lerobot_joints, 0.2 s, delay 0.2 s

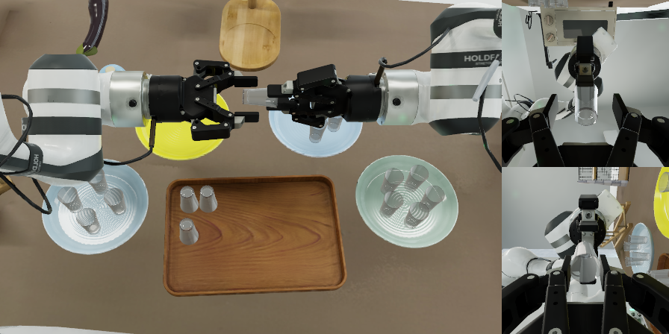R joints 2 16 13 -127 96 100 -54, 476 -18 195, -8 100 1, 0 1 -100, 33. L joints -12 10 -12 -134 -109 105 -33, 474 12 192, 8 -100 0, 100 8 0, 68. Camera -16 3 850, 49 1 -87, 6 -100 2
{"right_j1.pos": 2.1, "right_j2.pos": 15.9, "right_j3.pos": 12.9, "right_j4.pos": -126.7, "right_j5.pos": 96.2, "right_j6.pos": 99.6, "right_j7.pos": -53.8, "right_grip.pos": 38, "left_j1.pos": -11.7, "left_j2.pos": 9.7, "left_j3.pos": -11.5, "left_j4.pos": -134.3, "left_j5.pos": -108.5, "left_j6.pos": 104.9, "left_j7.pos": -32.8, "left_grip.pos": 77}

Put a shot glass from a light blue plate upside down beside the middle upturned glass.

{"right_j1.pos": 2.1, "right_j2.pos": 15.8, "right_j3.pos": 12.9, "right_j4.pos": -126.9, "right_j5.pos": 96.1, "right_j6.pos": 99.7, "right_j7.pos": -53.5, "right_grip.pos": 0, "left_j1.pos": -11.6, "left_j2.pos": 9.0, "left_j3.pos": -11.5, "left_j4.pos": -135.0, "left_j5.pos": -108.5, "left_j6.pos": 104.8, "left_j7.pos": -32.9, "left_grip.pos": 77}
